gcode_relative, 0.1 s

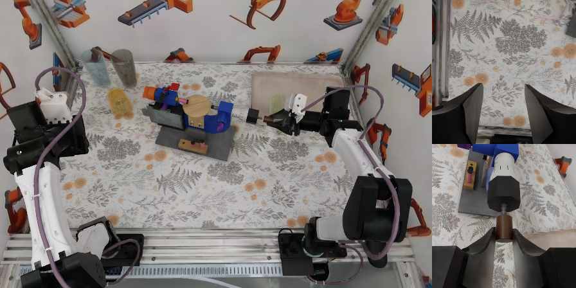R 334 -183 206, 33 91 -25, 92 -25 31, 20. L 237 376 234, 71 6 -71, 9 -100 0, 52. Camera -172 7 954, 49 -2 -87, -1 -100 2

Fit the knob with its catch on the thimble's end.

T1 G91 G1 X-0.2 Y0.8 Z0.1 A0.0 B0.0 C0.0 S0.0
T2 G91 G1 X0.0 Y0.0 Z0.0 A0.0 B0.0 C0.0 S52.3
